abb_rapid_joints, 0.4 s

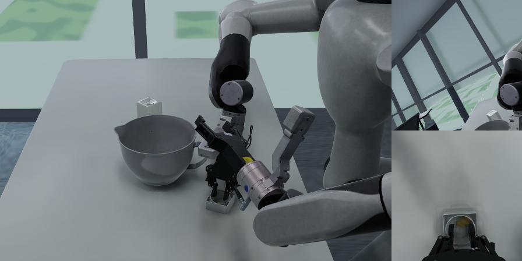R joints 73 31 -99 -110 103 52 -37, 325 19 39, 17 30 -94, 87 -49 0, 24. L joints -63 85 99 -111 -43 -55 -10, 355 155 308, 40 -89 22, -77 -46 -44, 68. Camera 437 1034 806, -4 -87 -50, -100 5 0
T_ROB_R: MoveAbsJ [72.9,31.5,-98.8,-109.6,103.4,51.9,-36.6], vmax, fine, tool0;
T_ROB_R: g_MoveTo 24.2;
T_ROB_L: MoveAbsJ [-62.5,84.7,99.2,-110.7,-42.8,-55.4,-10.3], vmax, fine, tool0;
T_ROB_L: g_MoveTo 68.2;

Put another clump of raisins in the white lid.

T_ROB_R: MoveAbsJ [74.9,32.1,-97.3,-111.4,107.5,53.3,-38.9], vmax, fine, tool0;
T_ROB_R: g_MoveTo 23.8;
T_ROB_L: g_MoveTo 69.4;
